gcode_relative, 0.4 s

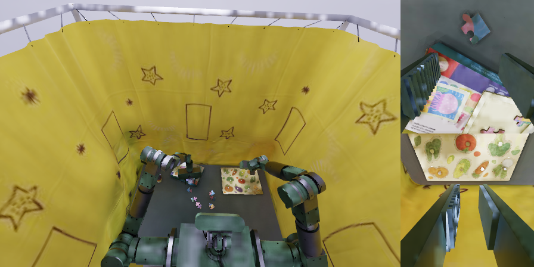R 486 -261 228, 42 -1 -91, 0 100 0, 18. L 453 130 73, 0 0 -100, -15 99 -1, 57. Camera -117 74 1147, 70 0 -71, 2 -100 3

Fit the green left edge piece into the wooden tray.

T1 G91 G1 X0.0 Y0.0 Z0.0 A0.0 B0.0 C0.0 S18.3
T2 G91 G1 X-88.9 Y-33.3 Z-24.5 A0.0 B0.0 C12.6 S56.8
